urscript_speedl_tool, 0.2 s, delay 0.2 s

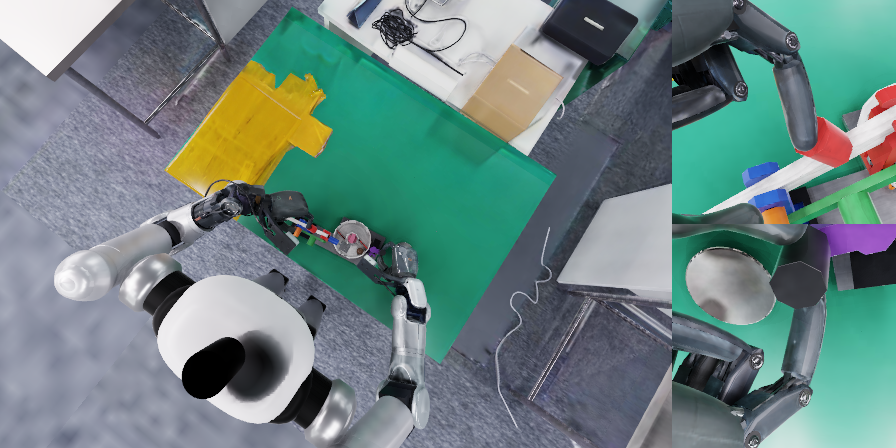R 159 1041 41, -33 91 23, 39 -9 92, 21, tips 71 131 58, 54 127 142, 33 96 74, 11 104 76, -12 113 68. L -100 921 110, 23 86 -46, -97 14 -21, 31, tips 48 -126 90, 4 -136 149, -10 -96 73, -31 -98 75, -50 -97 68. Camera 1117, 1 99 13, 100 -1 0

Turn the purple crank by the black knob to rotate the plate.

speedl(in_tool([0.000, 0.000, 0.000, 0.00, 0.00, 0.00]), a=5) # right
rq_move(225) # right
set_thumb([0.000, 0.000, 0.000]) # right
set_index([0.000, 0.000, 0.000]) # right
set_middle([0.000, 0.000, 0.000]) # right
set_ring([0.000, 0.000, 0.000]) # right
set_little([0.000, 0.000, 0.000]) # right
speedl(in_tool([0.002, -0.018, 0.030, 0.00, 0.00, 0.00]), a=5) # left
rq_move(176) # left
set_thumb([0.000, 0.000, 0.000]) # left
set_index([0.000, 0.000, 0.000]) # left
set_middle([0.000, 0.000, 0.000]) # left
set_ring([0.000, 0.000, 0.000]) # left
set_little([0.000, 0.000, 0.000]) # left
